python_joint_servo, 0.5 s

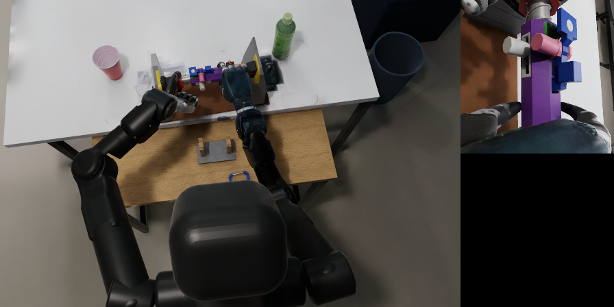R joints -44 4 4 14 -81 11 15, 613 -32 197, 60 51 -62, 71 3 71, 41, tips -20 93 158, -25 154 172, -25 101 110, -42 106 103, -57 111 98. L joints -76 31 -59 15 -161 -17 70, 612 93 200, 97 -19 -16, -16 2 -99, 46, tips 7 87 166, 3 145 183, 26 102 112, 42 102 104, 58 110 101. Camera 7 -12 1219, 32 -2 -95, -11 -99 -1
right.servo_j([-0.770, 0.071, 0.073, 0.250, -1.407, 0.184, 0.259])
right.gripper.move(0.041)
right.move_thumb(-0.020, 0.093, 0.158)
right.move_index(-0.025, 0.154, 0.172)
right.move_middle(-0.025, 0.101, 0.110)
right.move_ring(-0.042, 0.106, 0.103)
right.move_little(-0.057, 0.111, 0.098)
left.servo_j([-1.319, 0.539, -1.026, 0.264, -2.815, -0.297, 1.230])
left.gripper.move(0.046)
left.move_thumb(0.007, 0.087, 0.166)
left.move_index(0.003, 0.145, 0.183)
left.move_middle(0.026, 0.102, 0.112)
left.move_ring(0.042, 0.102, 0.104)
left.move_little(0.058, 0.110, 0.101)

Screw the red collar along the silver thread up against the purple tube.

right.servo_j([-0.770, 0.071, 0.076, 0.251, -1.406, 0.181, 0.260])
right.gripper.move(0.000)
right.move_thumb(-0.019, 0.092, 0.158)
left.servo_j([-1.026, 0.496, -1.003, 0.040, -2.203, -0.453, 0.951])
left.gripper.move(0.028)
